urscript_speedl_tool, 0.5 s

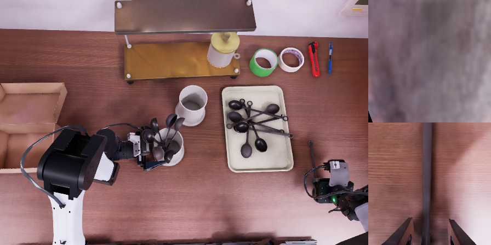R 487 850 64, 1 89 45, 100 -1 0, 32. L -15 813 163, 100 5 9, 9 0 -100, 84. Camera 864, 5 96 29, 100 -5 0

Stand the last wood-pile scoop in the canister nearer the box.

speedl(in_tool([0.001, -0.001, 0.000, 0.02, 0.00, 0.01]), a=5) # right
rq_move(255) # right
speedl(in_tool([0.000, 0.000, 0.000, 0.00, 0.00, 0.00]), a=5) # left
rq_move(64) # left
